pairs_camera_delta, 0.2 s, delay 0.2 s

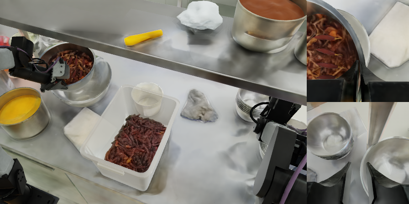R 432 37 823, 61 -26 75, 71 59 -38, 26. L -334 -59 894, 68 21 70, 6 94 -34, 3. Camera 872, 0 -63 -78

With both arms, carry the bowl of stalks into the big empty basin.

R: position x=+2 y=+13 z=+18 rotation rx=-2.5 ry=-0.5 rz=-0.6 grip=+1 | L: position x=+1 y=-1 z=+0 rotation rx=+0.1 ry=+0.2 rz=-0.1 grip=-3
